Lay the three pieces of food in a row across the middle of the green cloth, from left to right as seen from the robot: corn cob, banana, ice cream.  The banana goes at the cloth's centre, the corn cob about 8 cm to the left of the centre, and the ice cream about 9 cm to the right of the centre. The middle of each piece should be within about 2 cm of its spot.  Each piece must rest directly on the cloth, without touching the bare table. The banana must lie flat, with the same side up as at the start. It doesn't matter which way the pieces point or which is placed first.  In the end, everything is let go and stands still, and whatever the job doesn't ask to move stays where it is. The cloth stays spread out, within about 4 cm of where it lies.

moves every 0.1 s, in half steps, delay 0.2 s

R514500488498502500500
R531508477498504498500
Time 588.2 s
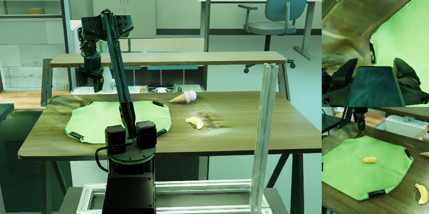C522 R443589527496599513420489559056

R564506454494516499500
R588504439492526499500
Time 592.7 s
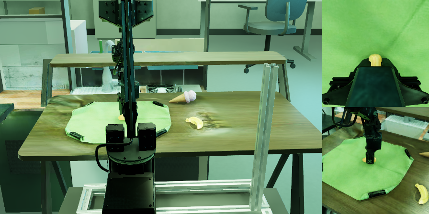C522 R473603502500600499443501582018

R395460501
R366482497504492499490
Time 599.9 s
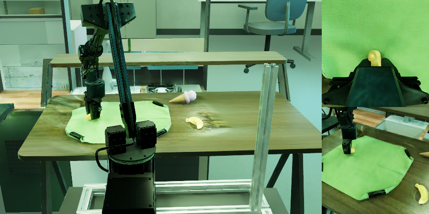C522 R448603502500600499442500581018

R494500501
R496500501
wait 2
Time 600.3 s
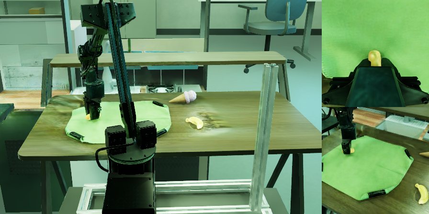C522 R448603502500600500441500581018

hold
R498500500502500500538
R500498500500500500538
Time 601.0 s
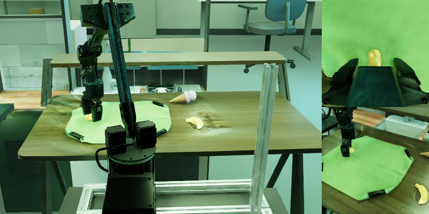C522 R448602501500600499442500581055

R578426537509516505500
R617442554513526504500
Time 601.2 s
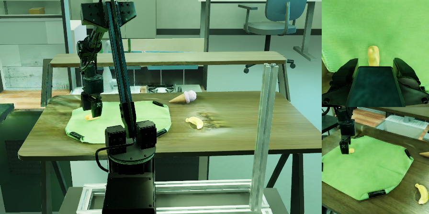C522 R448597502500600499442500582055

R640464558513536504500
R648476559513540504500
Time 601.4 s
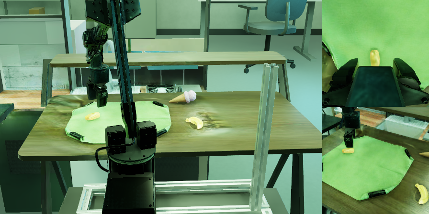C522 R457590507498600504447495585055

R650484559515542504500
R652492557515542504500
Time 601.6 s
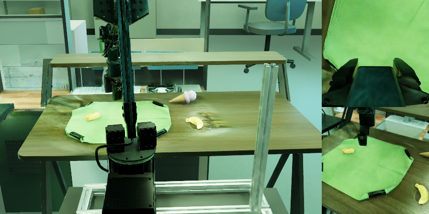C522 R466588511497600507455492589055

R650500557513542506500
R650506555511542506500
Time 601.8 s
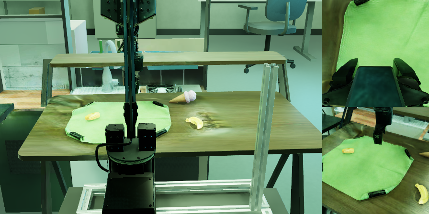C522 R481585519498599515468485594055

R649512553511538504500
R646514547509534505500
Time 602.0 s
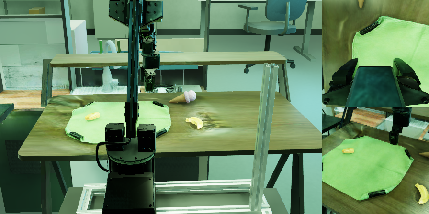C522 R490585523498598519478481596055

R625520538505526503500
R608524531503520504500
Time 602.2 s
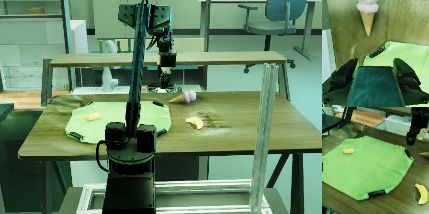C522 R505585532499596526491474596055

R567534516499512504500
R535540505496506503500
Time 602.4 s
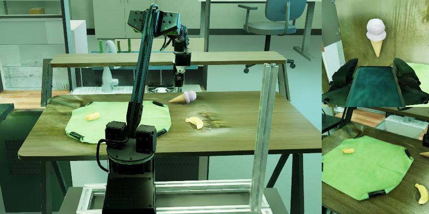C522 R514585536500596529497471596055

R516528498
R506512497
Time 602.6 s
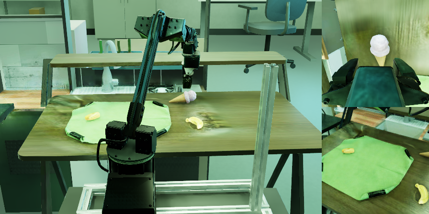C522 R518589537501596528500472596055

hold
hold
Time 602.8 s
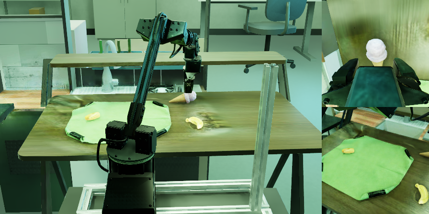C522 R518591537500596527500473596055

R504498497
R504498497
hold
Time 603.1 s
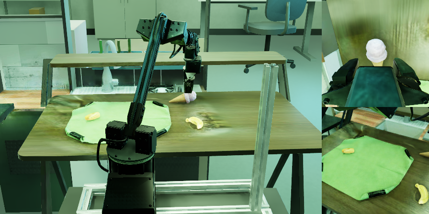C522 R518591537500596527500473596055

hold
R501510506
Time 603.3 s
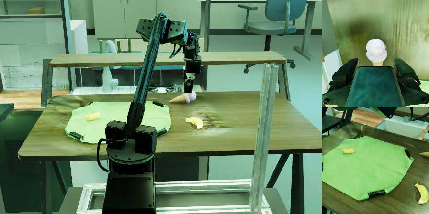C522 R518591537500596527500473596055

R498522512
R498540516
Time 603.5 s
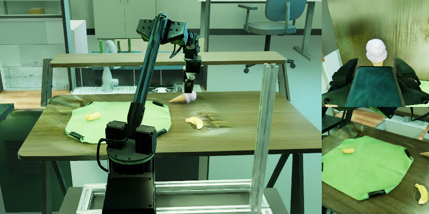C522 R519591537500596527500473596055

R494552517
R494548513
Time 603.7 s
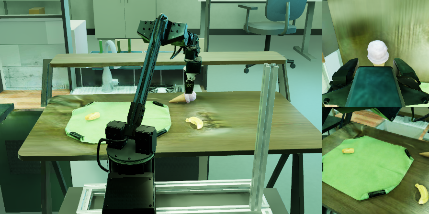C522 R519593538500596527500473596055

R495538509
R497518507
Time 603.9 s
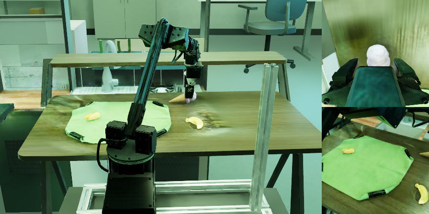C522 R519597539500596526500474596055

R497506505
R497502505
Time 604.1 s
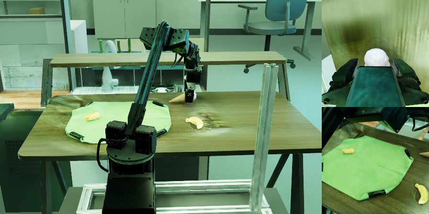C522 R519601539500597526500474597055

R497500505
R497498505
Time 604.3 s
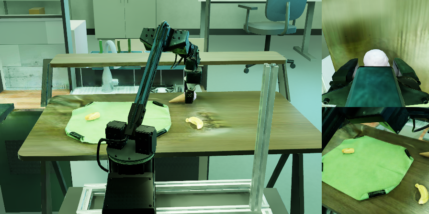C522 R520600540500597526500474597055

R497502505
R497502505
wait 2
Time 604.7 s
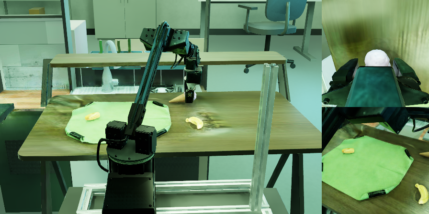C522 R520601540500597526500474597055

hold
hold
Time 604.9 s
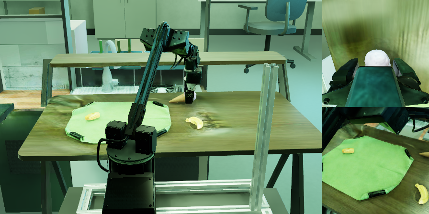C522 R519601540500597526500474597055

hold
hold
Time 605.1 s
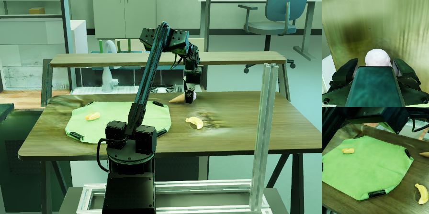C522 R519601540500596526500474596055

hold
R500500500500500500460
R500500500500500500460
R500500498500500500460
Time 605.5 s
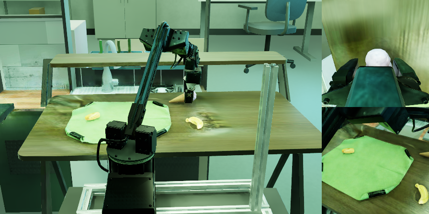C522 R519601540500596526500474596042

R500500498500500500462
R500500500500500500462
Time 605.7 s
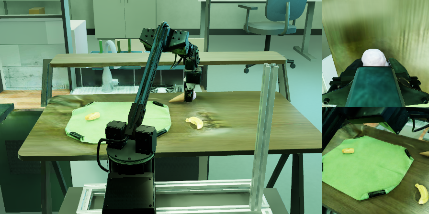C522 R519601540500596526500474596039

R500500500500500500462
hold
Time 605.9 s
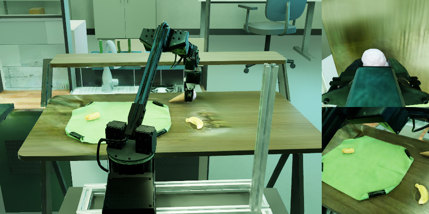C522 R519601540500596527500473596039

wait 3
R499482494
R499464490
R487446466
R475428443
R454434418
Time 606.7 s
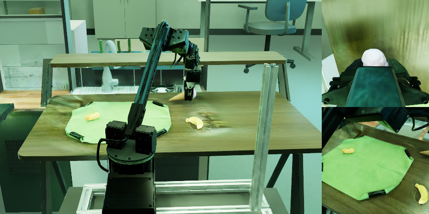C522 R518598537500597526500474597039

R440446408506500499490
R426464396
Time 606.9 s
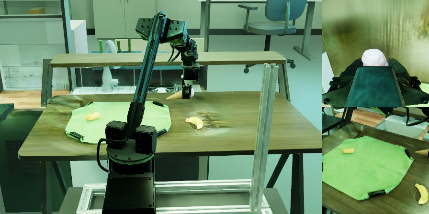C522 R516595531499597524500476597039

R424470398506498499490
R425486404506498499490
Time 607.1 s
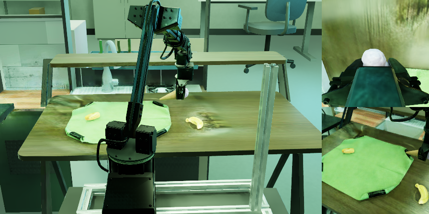C522 R510592521499597524500476597039

R429502413506498499490
R447526445
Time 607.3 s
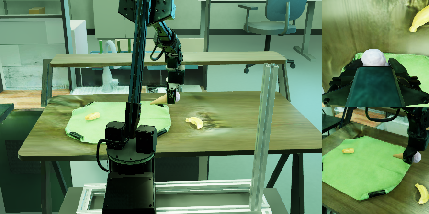C522 R502592509499597525501475597039

R466542475
R483540496
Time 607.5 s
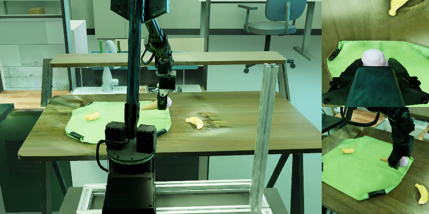C522 R497594503500597526501474597039

R492534499
R496522501
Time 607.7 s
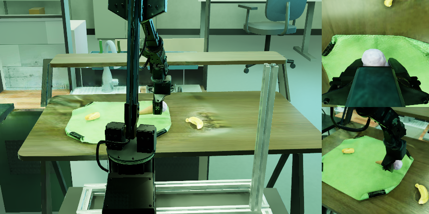C522 R495598502500596529499471596039

R498512498
hold
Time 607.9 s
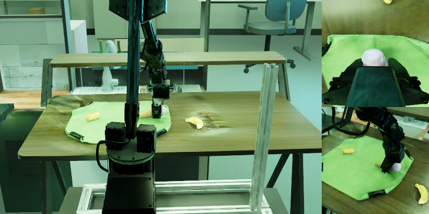C522 R494600503500596528499472596039

hold
hold
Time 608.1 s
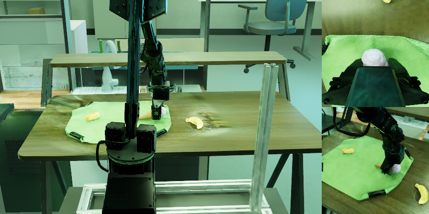C522 R494600503500596528499472596039

R500502498500500500518
R500500500500500500518
R499482494500500500516
R502462488
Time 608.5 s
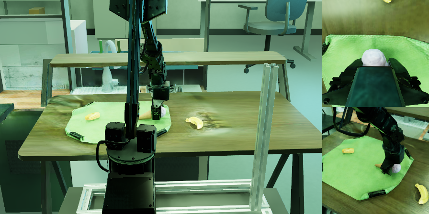C522 R494600503500596528499472596046

R517444479496510501500
R535424477496520503500
